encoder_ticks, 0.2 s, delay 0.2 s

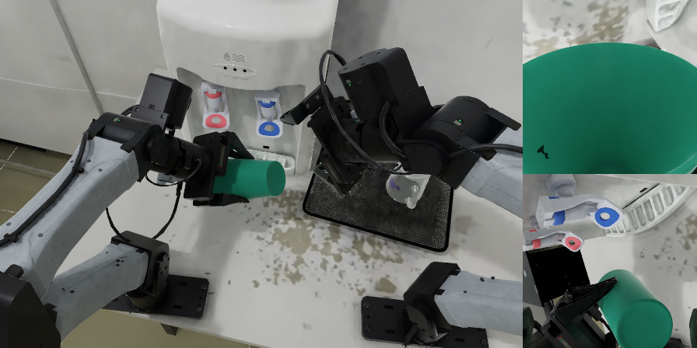R joints 51 54 54 -43 -1 85, 183 -7 235, 46 58 -67, -36 -57 -74, 97. L joints -12 46 34 -48 39 -103, 165 87 147, 25 -70 -67, 93 -3 37, 70. Camera -223 15 719, 57 6 -82, 11 -99 0
2624,2664,2665,1564,2037,3012,97,1910,2567,2438,1500,2490,879,70

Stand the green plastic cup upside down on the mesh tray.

2845,2583,2587,1606,2234,3044,97,1929,2594,2459,1501,2587,825,65
